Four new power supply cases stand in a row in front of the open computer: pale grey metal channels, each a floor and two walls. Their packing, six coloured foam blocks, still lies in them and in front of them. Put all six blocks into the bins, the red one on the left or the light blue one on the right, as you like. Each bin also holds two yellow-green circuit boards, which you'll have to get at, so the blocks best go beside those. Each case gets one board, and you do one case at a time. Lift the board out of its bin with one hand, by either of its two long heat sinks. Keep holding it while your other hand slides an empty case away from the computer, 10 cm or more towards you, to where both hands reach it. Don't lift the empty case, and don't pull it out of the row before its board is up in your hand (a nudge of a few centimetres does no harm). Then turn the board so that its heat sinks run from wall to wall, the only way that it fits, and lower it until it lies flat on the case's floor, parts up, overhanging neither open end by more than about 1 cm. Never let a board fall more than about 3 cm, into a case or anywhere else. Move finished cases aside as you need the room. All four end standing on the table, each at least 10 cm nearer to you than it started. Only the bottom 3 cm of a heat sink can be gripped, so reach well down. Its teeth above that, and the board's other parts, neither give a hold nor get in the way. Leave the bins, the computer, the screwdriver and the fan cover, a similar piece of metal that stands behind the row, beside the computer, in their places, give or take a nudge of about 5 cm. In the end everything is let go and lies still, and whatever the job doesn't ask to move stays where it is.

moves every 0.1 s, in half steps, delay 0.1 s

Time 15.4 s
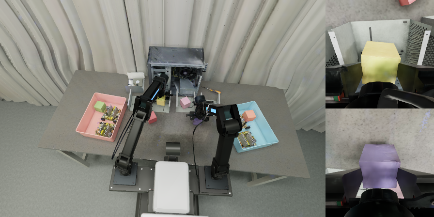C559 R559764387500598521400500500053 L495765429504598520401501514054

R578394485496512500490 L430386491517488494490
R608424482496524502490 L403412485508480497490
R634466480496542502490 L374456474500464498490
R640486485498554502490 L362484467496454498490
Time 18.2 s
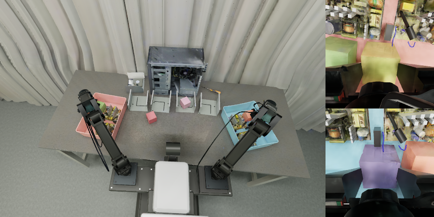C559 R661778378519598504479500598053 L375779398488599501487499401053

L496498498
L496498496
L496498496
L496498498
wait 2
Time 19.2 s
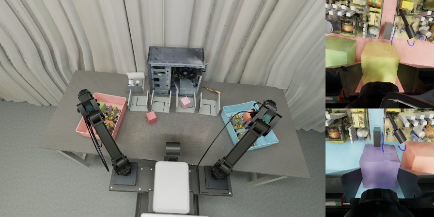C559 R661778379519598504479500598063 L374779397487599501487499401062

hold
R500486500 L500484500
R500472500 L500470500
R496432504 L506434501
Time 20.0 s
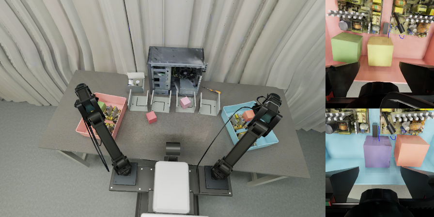C559 R655760382520598506474499597081 L381762397486599501483499402080

R373480548498456500500 L646494502500536500500
R366496556500440498500 L650498502504544502500
R368498560504432496500 L650498506506548503500
R370496562506426497500 L650498506506552503500
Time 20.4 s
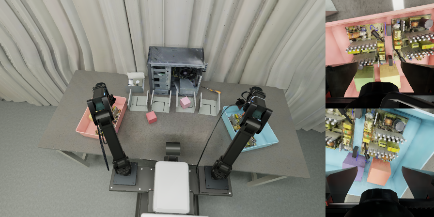C559 R632758390516598510447501585081 L407761396487599504461498408080

R367496564504420496500 L648498504504554502500
R367496564504416496500 L648498502504554502500
R366498562504412496500 L648498502504554502500
R364498562504410498500 L649496500504552502500
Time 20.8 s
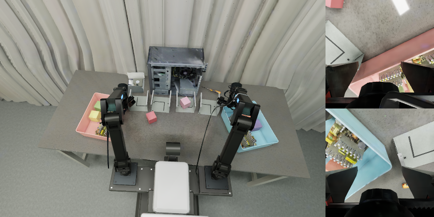C559 R603759403509598519408500540081 L440760396488599511428499431080

R364500562504410498500 L649496500504548500500
R362502559504412498500 L643500499502540500500
R362502557502414498500 L637504499502534500500
R360502555502420498500 L600528499502520500500
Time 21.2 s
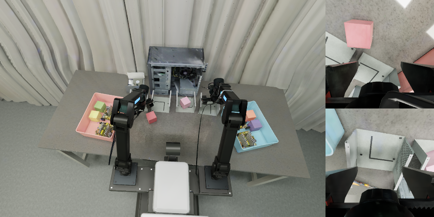C559 R577760415497597523401501485081 L468760397491598516411499455080

R362502553502424498500 L569552496500508500500
R363504551500432500500 L530552501
R367504548500440500500 L512542499
R390514536498458500500 L502520502
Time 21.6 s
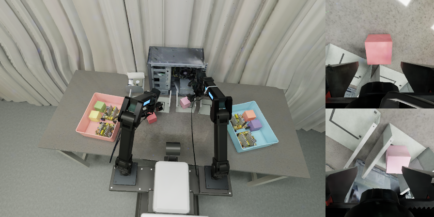C559 R553760425489597522415503448081 L476767396492598516409499459080

R413522526498470502500 L502510502
R455528512496486502500
R482530502
R496516502
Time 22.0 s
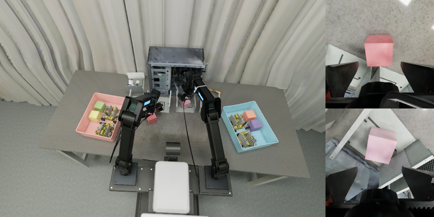C559 R539766430486597518425502434081 L476769396492598516409499459080

R498504504
R498498504
R498496504
R498496504
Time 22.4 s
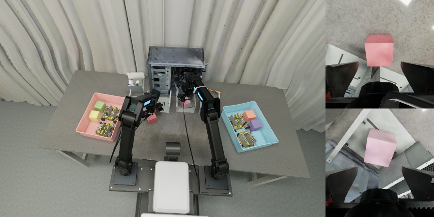C559 R539767430486597518425502434081 L476769396492598517409499459080

R498498502
R498500500
R500500500
hold
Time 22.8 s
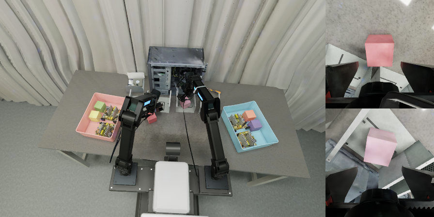C559 R539767430486597518425502434081 L476769396492598517409499459080

hold
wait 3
R500510500496500500500 L500512498500502502500
R498522500492500497500 L498524498
R498550498490500497500 L498548500
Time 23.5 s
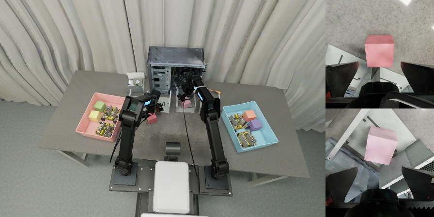C559 R539766431485597519425501434081 L476771396491598516409499459080

R501572492492500497500 L498562502
R501560494 L500552502
R500540500 L500532504
R500518502500500500460 L501512508504502500460
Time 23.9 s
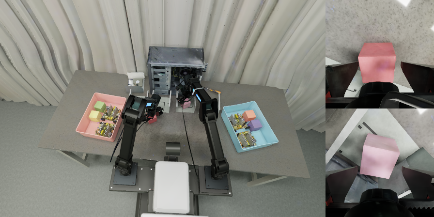C559 R538777430486598515425499434081 L476781396491598516409498459080

R500512500500500500460 L500504504502502500460
R500508498498500500460 L500500502500502500460
R500506498498500500460 L498500500500502500460
R500504496498500500460 L498500500500502500460
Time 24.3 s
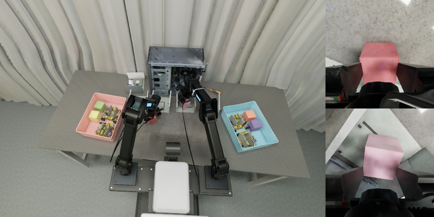C559 R538777431486598515425500434056 L476782396491598517409499459053

R500506496498500500460 L500500500500500500460
R500506496
R500504496
R500504496
R500504498
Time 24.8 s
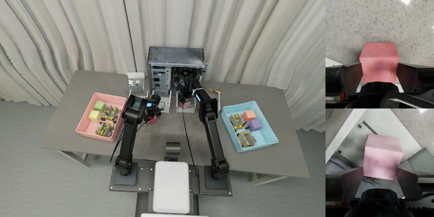C559 R538778430486598515425500434056 L476782396491598517409499459053

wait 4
R500486500 L500484500
R500470500502500500490 L500468500
R500430500510500501490 L500426502
R500390504518500504490 L500396502
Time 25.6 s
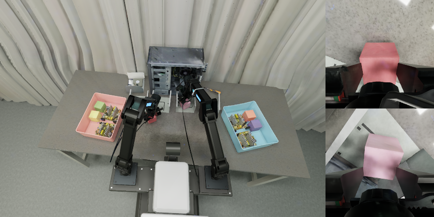C559 R539776429486598513425498434056 L476778396491598516409498459053

R514354505528500505490 L480374496
R528348497529500507490 L459370488
R567380476520512504490 L416400478496492500490
R598412461512524503490 L388434471494484499490
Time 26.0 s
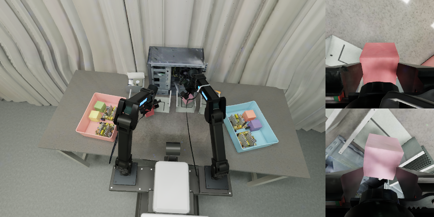C559 R544750426483595527424505436056 L469752396491598518410500457053

R622454445504538502490 L366476469494472497490
R630478440502548502490 L360500469496466498490
R634490442502556502490 L358510469498460496490
R634492442504562502490 L360510475500458496490
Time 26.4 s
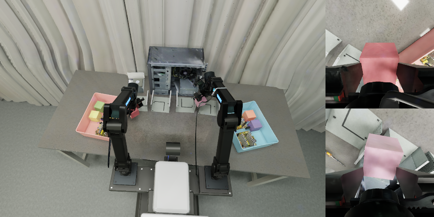C559 R565746414488595528411502455056 L444750390488599512420498440053

R636490442504568502490 L359510479500456496490
R636490442502570500490 L360512477500454496490
R636490440502574500490 L358512477500452496490
R637492436502576500490 L357510479500452496490
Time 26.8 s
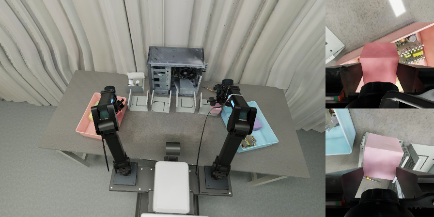C559 R594747399500596528400499502056 L412753384487599507446498416053

R639492437500576500490 L358510477500456496490
R639492437500576500490 L360512475498458496490
R637494431498574500490 L366520475498466496490
R637494429498572500490 L370528476500472496490
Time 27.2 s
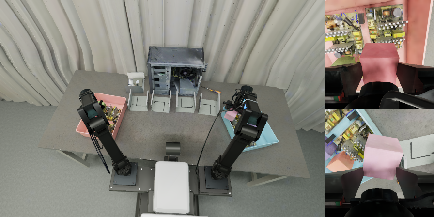C559 R616748387509597524410498543056 L387755380486599503469499405053

R637494429498568500490 L407554483500484496490
R637494431498566500490 L443576491
R637498427496560500490 L478590502
R637498427496554498490 L491592509
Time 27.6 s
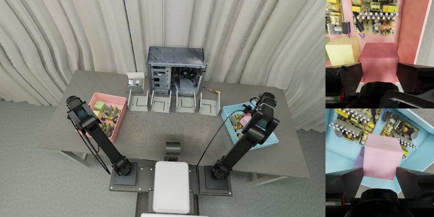C559 R645749372515598515441497580055 L370769375489599500480497402053

R627518430496540498490 L497568508
R616534437496530498490 L497546508
R578568459498516496490 L497518508
R546588480501504494490 L499508506
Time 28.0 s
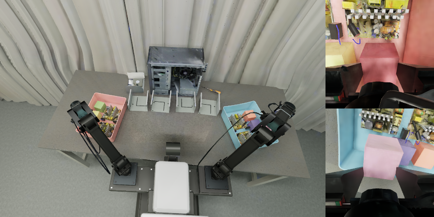C559 R665757359516598509461498592055 L370778376488599500480498402053

R522590498501498494490 L502502504
R513584507501496494490 L502502504
R515556507501498492490 L502502504
R514534505503500492490 L502502504
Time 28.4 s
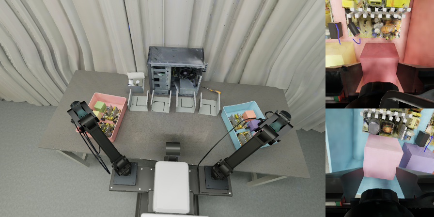C559 R666775359516598508460499592055 L370778376488599501480498402053

R514510505503500492490
R512498503501498494490
R510494503
R510494503
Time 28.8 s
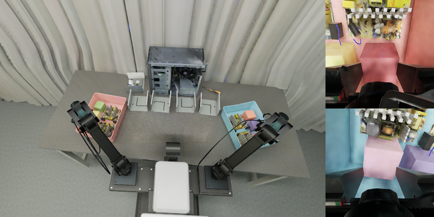C559 R666777359517598509460498591055 L370779376488599501479499402053

R510494503
R510492501
R508494501
R506494501
R504496500
R502496500
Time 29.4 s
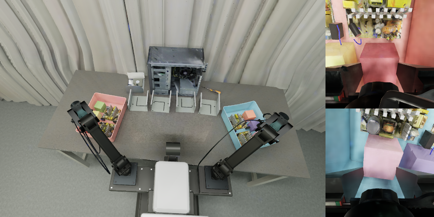C559 R667777359518598509459499591055 L370779376488599501479499402053

R502496500
hold
hold
R500498500500500500518 L500500500500500500519
R500498500500500500518 L500500500500500500519
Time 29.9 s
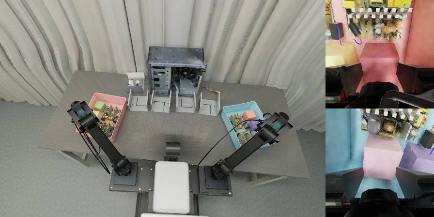C559 R668776359518598509459499591057 L370779377488599501479499402055

R500500500500500500514 L500500498500500500516
hold
R500486500 L500488498
R498470500 L502474498
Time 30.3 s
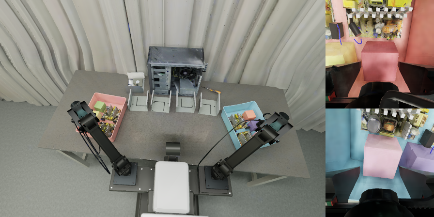C559 R668776359519598509459499591071 L370779377488599502479499402071

R492436501 L506448503
R486412503 L507428507
R450426515500498502463 L526444527502524502466
R419452527500494502463 L542470540502546502466
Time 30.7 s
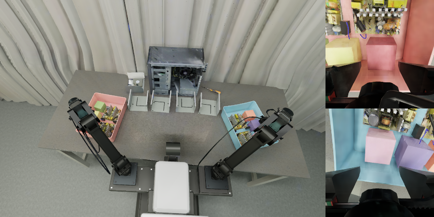C559 R666761361520597510458499591059 L371768379487599503476500403059

R380486539500488504476 L557492554504576502479
R363502549500484504494 L555500557508592505500
R362506553502480502500 L551500561511606507500
R364506556502478500500 L550500563511616507500
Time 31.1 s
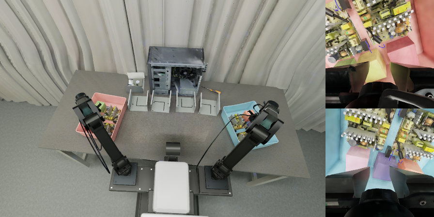C559 R640759370517598512447499585034 L382768389490599513429502429039

R364504556502476498500 L554498565511618507500
R362504553502476498500 L556500566511616507500
R362504553502474500500 L555504561510602505500
R362504553502472500500 L555504557510590505500
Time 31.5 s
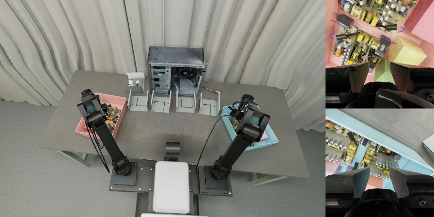C559 R613759380515598516431499573034 L392768402499597524400501492039

R363504551502470500500 L542502542506562503500
R363504551502470500500 L531500529504538500500
R365506552502470500500 L517500512502516498500
R363506551502470500500 L510500503500506496500
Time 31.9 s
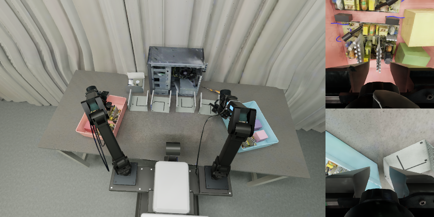C559 R590759390511597520418498557034 L397768408504597526402499520039

R363506549500470500500 L506500501
R363506549500470500500 L506500501
R363508547498472500500 L504500500
R363510547498472500500 L504500500
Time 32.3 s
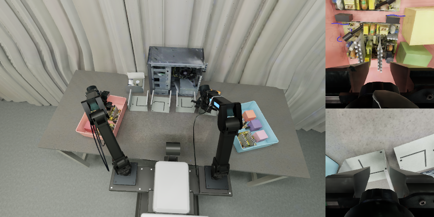C559 R563760401506597524407496538034 L398768408505597526402499521039

R363510545498474498500
R365510544498476498500
R367510544498478498500
R371510542496480498500
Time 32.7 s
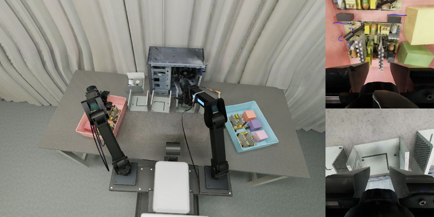C559 R535760411501597526402496519034 L398768408506596526402500521039

R390512534496486498500
R411514524496490498500
R447514513494496497500
R469514505494498497500
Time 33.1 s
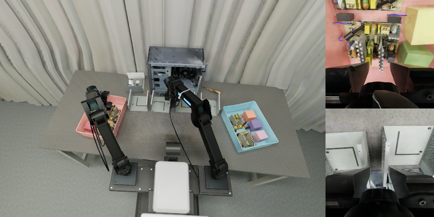C559 R514760419498596527400495508034 L398768408506596526402500521039

R490514499
R498512496
R503512494
R502512496
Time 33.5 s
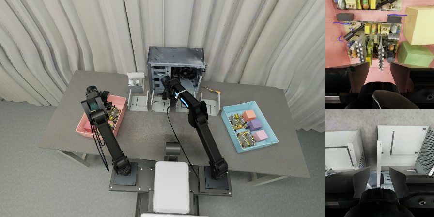C559 R511760420498597526400496507034 L398768408506596526402501521039

R502512496
R502512496
R502510496
R500508498
R500504500
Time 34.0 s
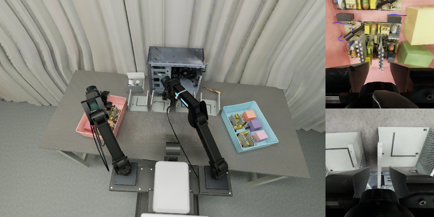C559 R511762420499597525400496508034 L398768408506596526402501521039

hold
hold
hold
R500510500498500498500 L500512500
R500522500494500495500 L500522502
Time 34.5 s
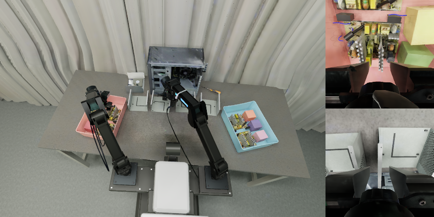C559 R511762420499597525400497508034 L398769408506596526402501521039

R500552498492500495500 L500548502
R502574496490500495500 L500566502
R502574498 L500568502
R500568502 L500558504
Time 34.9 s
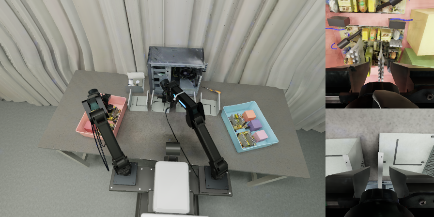C559 R511774419502598519400501508034 L398780407507597525402501521039

R499544506 L499540506
R499532506 L499528506
R502516502 L500514504
R502508502 L500506502
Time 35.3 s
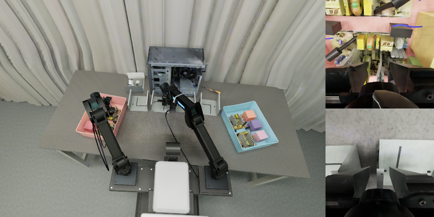C559 R511780419502598520400500508034 L398786408506597525402501521039

R502504502500500500466 L500500502502500502461
R502502502500500500466 L502500502502502502461
R502502500500500500480 L502500502502500500476
hold
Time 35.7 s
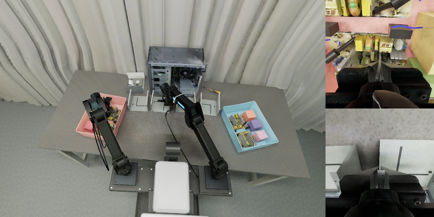C559 R511780420502598520400500508002 L398786408506596526402500522004

L504498502
L504498502
L502486502
L502474502
L504450502
L501426506
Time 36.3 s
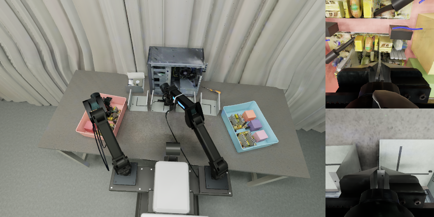C559 R511780420501598520400500509002 L398785407506597524402501522003

L497400512
L495384512506502503497
L497392510
L497408506
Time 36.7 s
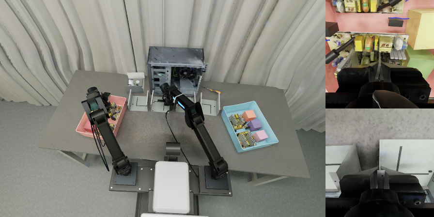C559 R511780420501598520400500509002 L398767407506597525402500522003

L498436504
L498454504
L497470506
L495478508
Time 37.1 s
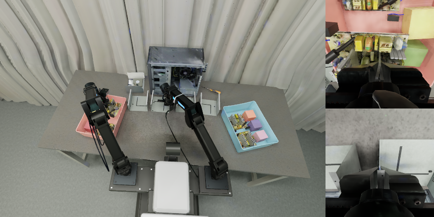C559 R511780420501598520400500509002 L399760407507597524403501522003

L495482510
L495482510
L495482510
L495482510
L495486510
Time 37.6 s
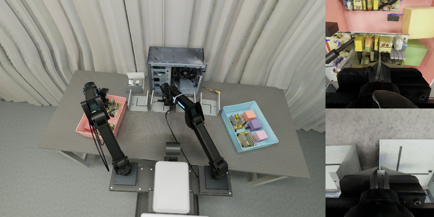C559 R511780420501598520400500509002 L399759407506597524403501522003

L495490506
L498496504
hold
hold
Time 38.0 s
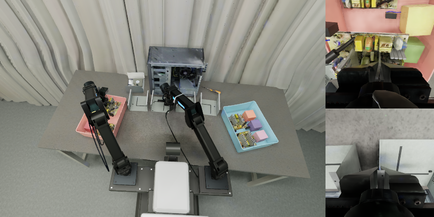C559 R511780420501598520400500508002 L398758408506596526403500522003

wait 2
R499498488 L514500499500504498497
R498498478496500502499 L528498499500510498497
R497498443494502501499 L567494496502534496497
R494496413492500501499 L599494497505554492497
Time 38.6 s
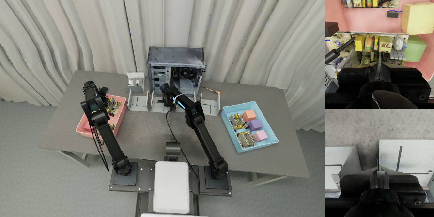C559 R512780418501598521400500508002 L401757407507596526404500526003

R488498388492500501499 L629492496507584487497
R483498382 L639490491509602485497
R482496396 L644490485507614485497
R484496414498498504498 L644490481507618485497
